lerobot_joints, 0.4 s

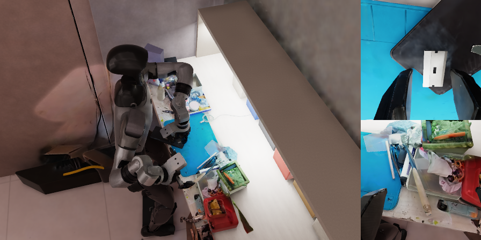R joints 14 -38 -65 -49 10 77 84, 172 -273 153, 74 32 -59, 39 -92 0, 81. L joints -98 20 -99 -19 -9 35 -63, 176 -29 17, 0 3 -100, -31 95 2, 32. Camera 101 -850 1196, 5 62 -78, 100 -8 0
{"right_j1.pos": 13.7, "right_j2.pos": -38.4, "right_j3.pos": -65.3, "right_j4.pos": -49.1, "right_j5.pos": 9.9, "right_j6.pos": 77.1, "right_j7.pos": 84.2, "right_grip.pos": 100, "left_j1.pos": -97.7, "left_j2.pos": 20.3, "left_j3.pos": -99.2, "left_j4.pos": -19.2, "left_j5.pos": -8.7, "left_j6.pos": 35.2, "left_j7.pos": -62.8, "left_grip.pos": 40}

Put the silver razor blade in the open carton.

{"right_j1.pos": 13.7, "right_j2.pos": -38.4, "right_j3.pos": -65.3, "right_j4.pos": -49.1, "right_j5.pos": 9.9, "right_j6.pos": 77.1, "right_j7.pos": 84.2, "right_grip.pos": 100, "left_j1.pos": -97.6, "left_j2.pos": 20.2, "left_j3.pos": -99.3, "left_j4.pos": -19.4, "left_j5.pos": -8.7, "left_j6.pos": 35.6, "left_j7.pos": -62.5, "left_grip.pos": 0}
